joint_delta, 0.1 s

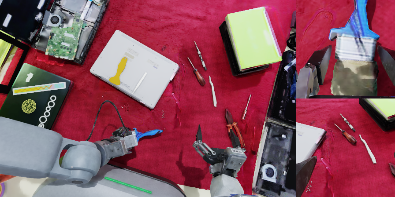R joints -115 73 29 124 12 -14 3, 299 -214 234, 81 11 -58, 14 -99 0, 101. L joints 29 -48 82 -106 -62 25 -38, 167 44 49, 20 -30 -93, -83 -56 0, 62. Camera 271 2 758, 11 3 -99, 28 -96 0

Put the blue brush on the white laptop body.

L473554471444464509492459
